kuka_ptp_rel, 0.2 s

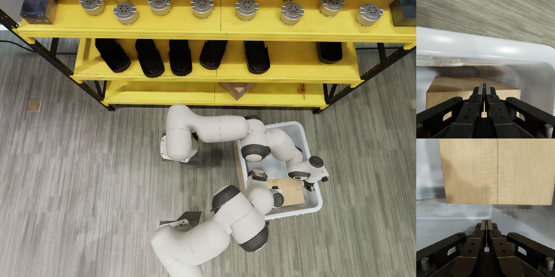R joints 37 44 -6 -127 44 166 -61, 431 -31 286, -6 7 -100, 10 -99 -8, 1. L joints -1 75 -20 -71 -2 159 -58, 741 10 286, 21 -36 -91, 16 -91 39, 2. Camera 125 4 1648, 0 23 -97, 100 -2 0

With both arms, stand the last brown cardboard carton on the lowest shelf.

R: GRIP(0.4)
L: PTP_REL {A1 -0.18, A2 0.33, A3 0.13, A4 0.46, A5 -0.08, A6 -0.06, A7 0.16}
L: GRIP(1.4)
